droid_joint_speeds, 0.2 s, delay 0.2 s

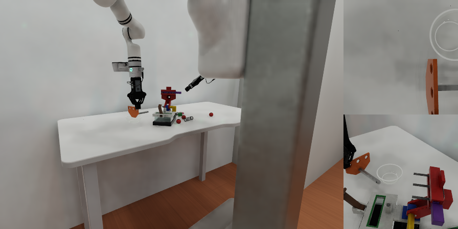R joints -3 94 -117 -118 48 44 -21, 316 -86 174, 50 57 -65, 77 -64 4, 26. L joints -64 -74 -21 -78 -92 61 123, 315 219 106, -6 0 -100, 15 -99 -1, 4. Camera -428 576 273, 78 -58 -24, -60 -80 0

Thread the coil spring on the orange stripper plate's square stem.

[0.53, -0.22, -0.03, 0.07, 0.16, 0.46, -0.03, 0.57, 0.14, 0.15, -0.46, 0.41, -0.71, 0.32, 0.82, 1.00]
